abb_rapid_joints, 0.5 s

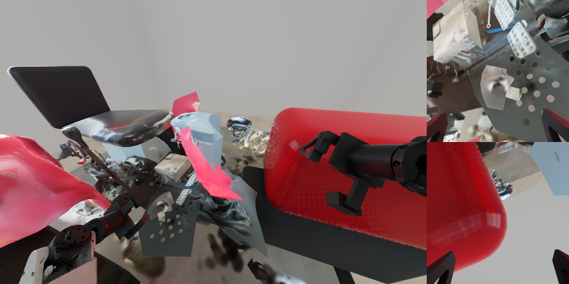R joints 50 -100 -79 151 21 -11 80, 392 -215 597, 81 0 -59, 27 89 37, 89. L joints -18 12 30 -141 -41 35 79, 401 357 327, 75 -17 -64, -54 -71 -44, 89. Torso joints -100. Base. Head 0 33. Camera 151 61 801, 84 1 -55, 1 -100 -1
T_ROB_R: MoveAbsJ [50.0,-100.1,-79.5,151.4,21.2,-11.0,80.5], vmax, fine, tool0;
T_ROB_R: g_MoveTo 89.1;
T_ROB_L: MoveAbsJ [-18.0,12.2,30.4,-140.8,-40.8,35.3,78.9], vmax, fine, tool0;
T_ROB_L: g_MoveTo 88.9;
Set_torso [-100.0];
Set_base [0.0,0.0,0.0];
Set_head [0.0,33.3];

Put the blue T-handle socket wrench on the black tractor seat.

T_ROB_R: g_MoveTo 89.9;
Set_base [13.8,-11.8,-2.9];
